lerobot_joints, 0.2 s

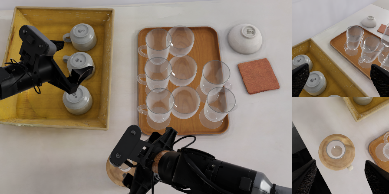R joints 67 79 -58 -7 43 14, 148 11 200, 25 41 -88, 84 -54 -1, 74. L joints -2 81 -55 -71 39 90, 381 157 250, 61 -59 -53, -70 -72 0, 94. Camera 12 -9 863, 40 0 -92, -2 -100 -1
{"right_j1.pos": 67.2, "right_j2.pos": 79.5, "right_j3.pos": -57.7, "right_j4.pos": -7.0, "right_j5.pos": 43.3, "right_j6.pos": 13.6, "right_grip.pos": 74, "left_j1.pos": -1.5, "left_j2.pos": 81.1, "left_j3.pos": -55.0, "left_j4.pos": -71.4, "left_j5.pos": 38.6, "left_j6.pos": 90.4, "left_grip.pos": 94}

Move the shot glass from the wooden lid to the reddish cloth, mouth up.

{"right_j1.pos": 68.1, "right_j2.pos": 81.2, "right_j3.pos": -60.1, "right_j4.pos": -6.9, "right_j5.pos": 44.9, "right_j6.pos": 13.2, "right_grip.pos": 73, "left_j1.pos": -1.5, "left_j2.pos": 81.1, "left_j3.pos": -55.0, "left_j4.pos": -71.4, "left_j5.pos": 38.6, "left_j6.pos": 90.4, "left_grip.pos": 94}
